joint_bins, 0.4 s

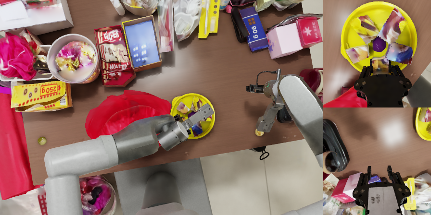R joints 111 76 -123 -94 -21 -52 59, 388 -424 137, 9 0 -100, 32 95 3, 42. L joints -82 -3 110 -84 -117 49 31, 323 -155 34, 10 -24 -97, -92 -39 0, 34. Camera 358 -74 1175, 4 -1 -100, -20 -98 0

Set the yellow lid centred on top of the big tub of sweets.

128 128 128 128 128 128 128 153 128 129 127 127 126 127 131 177
